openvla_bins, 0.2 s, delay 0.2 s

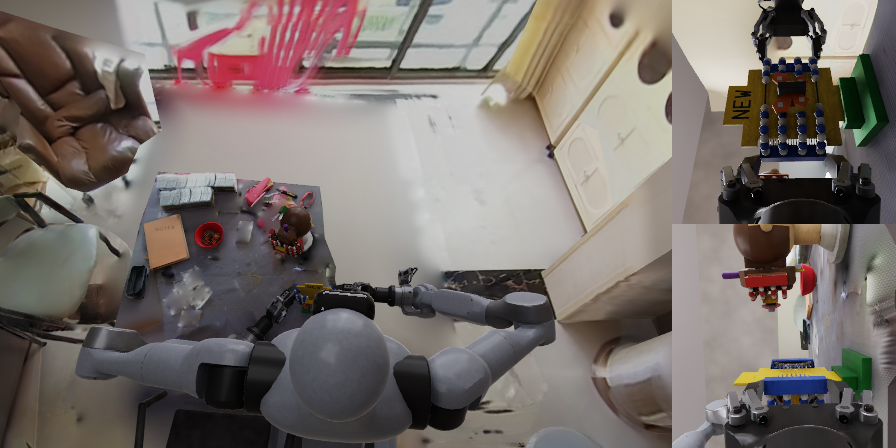R -1 219 1267, -100 -7 3, -1 52 85, 71. L -134 217 1268, 62 -68 40, 0 51 86, 71. Camera 1291, 1 -52 -86

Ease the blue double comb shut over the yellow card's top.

128 128 128 128 128 128 155 128 128 128 128 128 128 156
